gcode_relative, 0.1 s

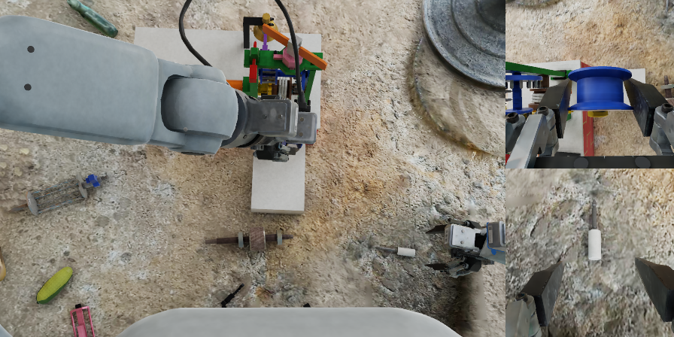R 240 -339 66, 6 49 -87, 99 -13 0, 63. L 391 -58 343, 20 -45 -87, -97 6 -25, 46. Camera 104 12 1201, 26 0 -97, -1 -100 0

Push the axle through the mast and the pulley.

T1 G91 G1 X-0.8 Y3.7 Z-11.0 A1.3 B-0.3 C-1.0 S31.6
T2 G91 G1 X0.0 Y0.0 Z0.0 A0.0 B0.0 C0.0 S1.5
